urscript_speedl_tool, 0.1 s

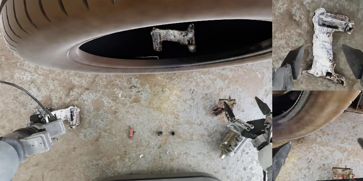R 413 635 5, -12 58 80, 99 2 14, 101. L -137 783 -57, 25 94 24, 31 16 -94, 62. Camera 849, 16 99 4, 99 -16 0

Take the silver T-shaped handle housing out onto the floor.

speedl(in_tool([0.000, 0.000, 0.000, 0.00, 0.00, 0.00]), a=5) # right
rq_move(0) # right
speedl(in_tool([0.048, -0.017, -0.020, 0.01, 0.06, 0.07]), a=5) # left
rq_move(98) # left
